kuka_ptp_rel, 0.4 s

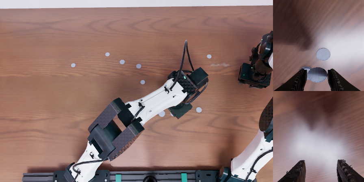R joints -18 117 86 -60 0 0, 358 -370 55, -2 1 -100, -31 -95 0, 38. L joints -53 126 98 -60 1 0, 261 -85 52, 0 -2 -100, -79 -61 1, 21. Camera 30 25 906, 33 4 -94, 0 -100 -4

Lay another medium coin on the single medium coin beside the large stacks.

R: GRIP(38.5)
L: PTP_REL {A1 0.11, A2 0.75, A3 -1.41, A4 0.95, A5 -0.11, A6 -0.12}
L: GRIP(10.4)
